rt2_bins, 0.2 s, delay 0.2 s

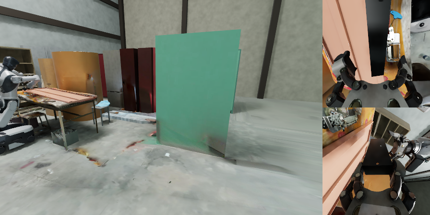R 358 191 199, 29 95 -13, -34 23 91, 77. L 387 300 210, 13 -45 -89, -93 25 -26, 119. Camera -1482 -3700 657, 88 39 -28, 40 -92 0

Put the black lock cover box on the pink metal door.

0 128 127 128 101 53 144 178 127 126 129 121 130 125 0
